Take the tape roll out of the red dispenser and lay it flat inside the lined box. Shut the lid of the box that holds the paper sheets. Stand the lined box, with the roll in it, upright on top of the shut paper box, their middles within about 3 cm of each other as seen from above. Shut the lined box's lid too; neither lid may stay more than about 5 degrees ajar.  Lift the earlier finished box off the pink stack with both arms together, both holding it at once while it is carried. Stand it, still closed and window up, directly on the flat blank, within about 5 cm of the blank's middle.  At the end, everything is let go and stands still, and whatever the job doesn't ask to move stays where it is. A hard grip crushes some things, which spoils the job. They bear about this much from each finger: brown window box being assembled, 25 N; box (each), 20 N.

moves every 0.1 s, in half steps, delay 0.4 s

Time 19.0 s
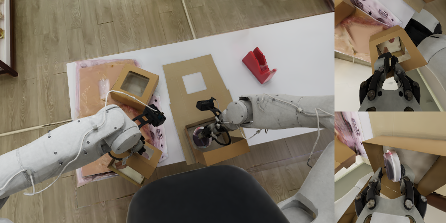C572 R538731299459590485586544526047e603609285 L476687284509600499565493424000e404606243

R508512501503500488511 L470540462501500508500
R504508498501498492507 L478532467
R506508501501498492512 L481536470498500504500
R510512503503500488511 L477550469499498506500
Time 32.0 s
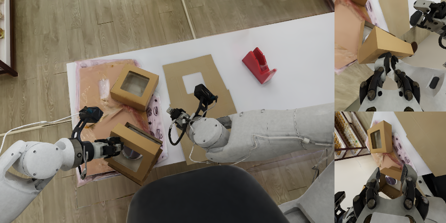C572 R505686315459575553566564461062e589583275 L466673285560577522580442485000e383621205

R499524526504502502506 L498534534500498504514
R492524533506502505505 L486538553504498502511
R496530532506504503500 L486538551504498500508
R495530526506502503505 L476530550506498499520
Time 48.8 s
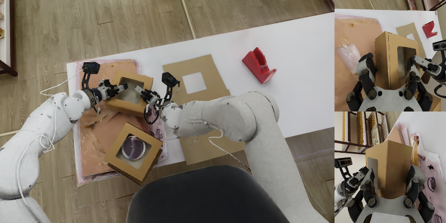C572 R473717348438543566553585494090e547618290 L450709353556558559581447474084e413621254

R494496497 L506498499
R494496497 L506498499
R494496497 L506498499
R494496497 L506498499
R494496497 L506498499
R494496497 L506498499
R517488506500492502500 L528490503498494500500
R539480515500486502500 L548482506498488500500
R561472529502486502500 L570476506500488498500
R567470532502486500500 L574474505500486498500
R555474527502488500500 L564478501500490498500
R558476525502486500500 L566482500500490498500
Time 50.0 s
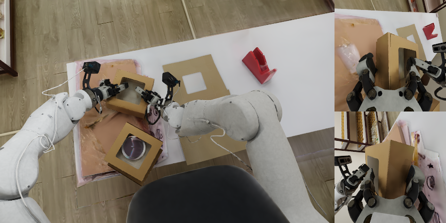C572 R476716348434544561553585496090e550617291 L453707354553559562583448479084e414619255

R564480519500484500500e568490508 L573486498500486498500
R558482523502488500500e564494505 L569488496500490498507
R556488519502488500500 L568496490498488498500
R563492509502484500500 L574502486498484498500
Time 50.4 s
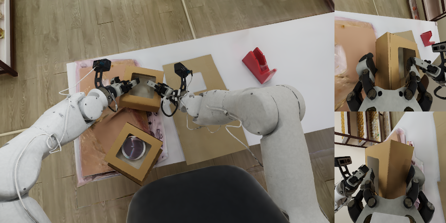C572 R487712351428544553553585502090e561613293 L464703355546558568584447488083e417614256

R557494511502488500500 L570502484500490498500
R553500508502488498500e554510500 L567508480500490496500
R558504501502484498500e563516499 L571514478498486496500
R552506502500488500500 L567516478498490496500
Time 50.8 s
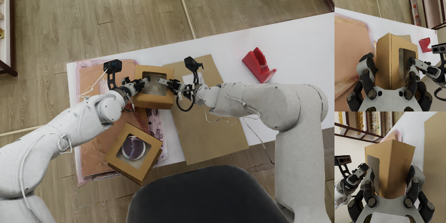C572 R500710353423545545553584508090e572612293 L476702355537557573585447499082e422613258

R550508500500488500500 L567514478500490496500
R555508496502484500500 L571516476500486496500
R553510496502486500500e555524494 L569516476498490496500
R551510496500486498500e559526491 L569516476498490496500
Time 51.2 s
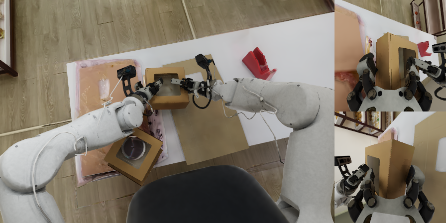C572 R512711354419546537554583514090e582614293 L488704352531556576583445506082e428615262

R553506498500486500500 L569514478500486496500
R548506500502488500500 L565512481500488496500
R547508497502488500500 L565514481500488496500
R553510494500484500500e546534487 L571516480500486496500
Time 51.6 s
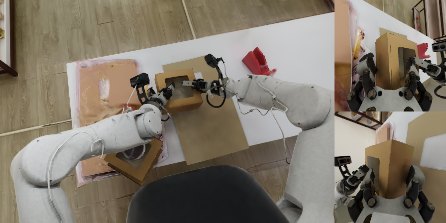C572 R522714352416547527553582520090e590618293 L499707348524556579581444515082e435620265

R549512494500486500500e548536485 L565516479498488496500
R545510497502490500500 L563516481500488496500
R547514493502486498500 L564520483502486496500
R537514494500490498500 L554518484500490496500
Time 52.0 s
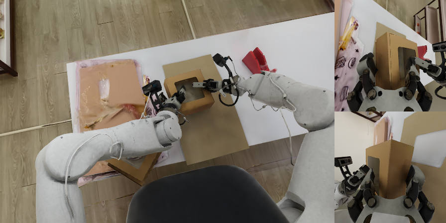C572 R534716351415549518552581527090e597622291 L511710344516555582578442524082e444627267

R531522495502494498500e521534492 L546528485501494494500
R533530492502492498500e521538490 L544536489503492494500
R531540490502496496500 L542550487503494492500
R521546488503498494500 L531554490505498493500e522568480
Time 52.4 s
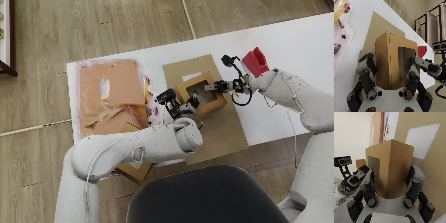C572 R544719350415551511552579531090e603629289 L522714339510554583574440530082e455635267

R512544487503498494500 L519552496505500493500e510566479
R510546485 L515554492501498492500
R501534488500498498500e504526496 L508536497
R497526492e505524494 L504524498
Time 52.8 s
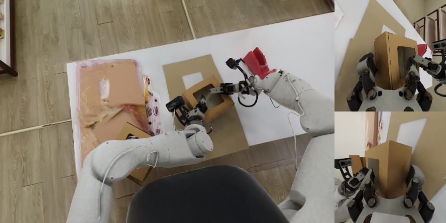C572 R551726350416554511554576535090e605634288 L530722337510551585571436530082e462644265

R496504502500500504514 L496506502502500500514e489520493
R502498500500500502506 L494498497502502500508e480518496
R508496503500500500507 L486496496500498500509
R513494506 L480494498500498502505
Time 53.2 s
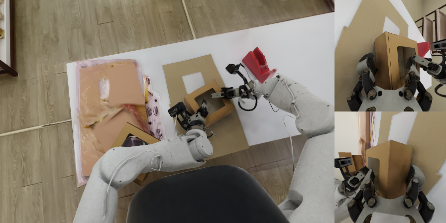C572 R553733348418557511556574537090e604638288 L531730336511551586568433531082e464653262

R523476511500502500508 L476474495500500502508
R527456513500502500506 L469454492500498502505
R528434517500502500509 L468432494500498500511e444474512
R524424515500502500506 L475422493500500500509e445470510
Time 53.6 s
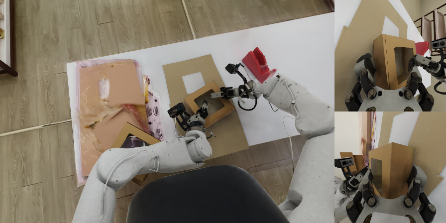C572 R553732348417556509555575537101e605638288 L531729335512550586568433530095e460654262

R522412515502502500512e543454473 L476410495502500500518
R521406512502502500509e544456469 L478404495502500502513
R509436511502502502505 L486438500502500500508
R503476506 L493476505
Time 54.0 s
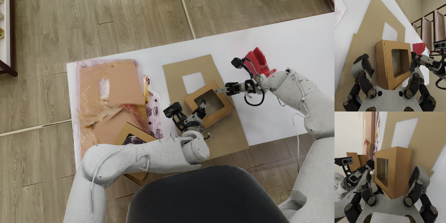C572 R557720351417556509555575537111e609633285 L526717332512551585568433530107e452648264

R502502496 L494500503
R504504498 L491500505
R504504498 L491500505
R504506498 L493500505
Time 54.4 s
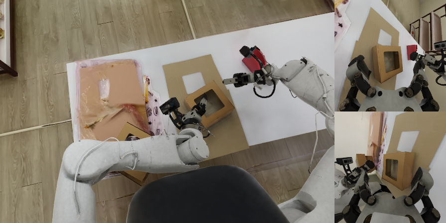C572 R560708353417555510555575538119e615627282 L524705331513550586568433530120e446643265

R504504498 L496500504
R502504500 L496500504
L496500502
hold
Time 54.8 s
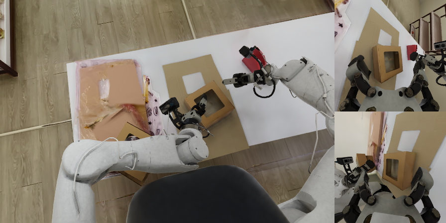C572 R559708352417555510555575537119e615627282 L524705331513550586568433530120e446643265

hold
hold
hold
hold
